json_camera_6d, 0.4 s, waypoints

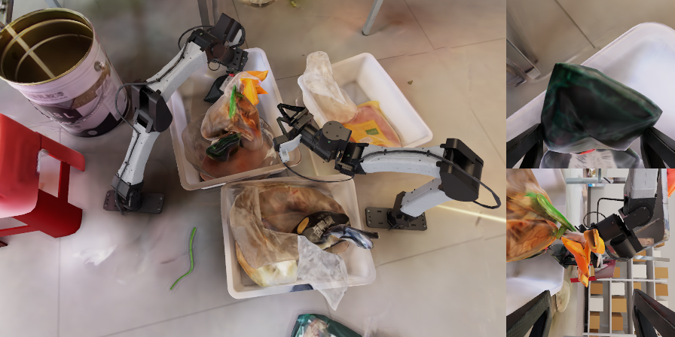R 83 -158 890, -71 -62 32, -4 -43 -90, 64. L -70 -393 1092, 23 -17 96, 92 36 -16, 76. Camera 1020, 1 -40 -92
{"right": {"position": [0.083, -0.158, 0.890], "rotation": [-0.700, 0.657, -0.280, -0.037, -0.425, -0.904], "gripper": 0.064}, "left": {"position": [-0.070, -0.393, 1.092], "rotation": [0.313, -0.918, -0.242, 0.922, 0.355, -0.156], "gripper": 0.076}}

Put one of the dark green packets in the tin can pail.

{"right": {"position": [0.083, -0.158, 0.890], "rotation": [-0.701, 0.656, -0.280, -0.036, -0.426, -0.904], "gripper": 0.063}, "left": {"position": [-0.073, -0.388, 1.120], "rotation": [0.322, -0.926, -0.197, 0.926, 0.352, -0.138], "gripper": 0.075}}
